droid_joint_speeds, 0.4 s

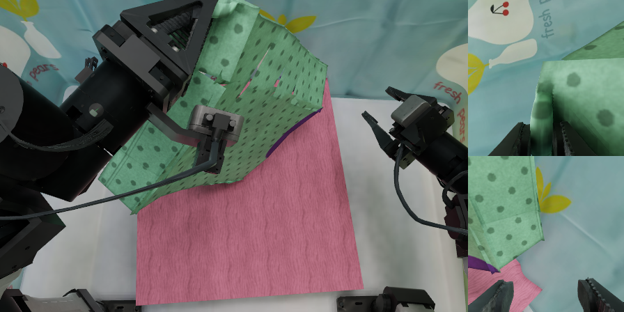R joints -5 56 56 -17 -39 -39, 323 -234 336, 80 55 -23, 59 -66 46, 42. L joints -48 89 133 -38 -8 110, 280 29 613, 76 -65 8, 28 21 -94, 12. Camera 50 0 881, 34 1 -94, -2 -100 -1

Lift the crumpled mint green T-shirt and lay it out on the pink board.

[0.17, 0.68, -0.23, 2.11, -0.40, 1.14, 0.65, 0.00, 0.00, 0.00, 0.00, 0.00, 0.00, 1.00]
